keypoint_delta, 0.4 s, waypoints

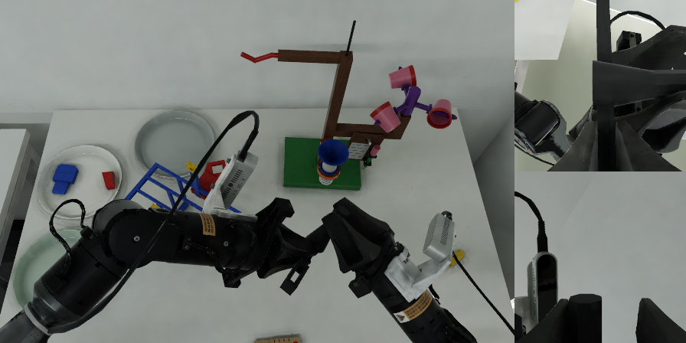R 104 540 242, -63 -39 68, 43 55 72, 35. L 56 548 200, 85 51 9, 46 -82 34, 9. Camera 912, 0 87 50, 100 0 0

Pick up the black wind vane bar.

R498499499502499499497494494 L500500500496507497504493503
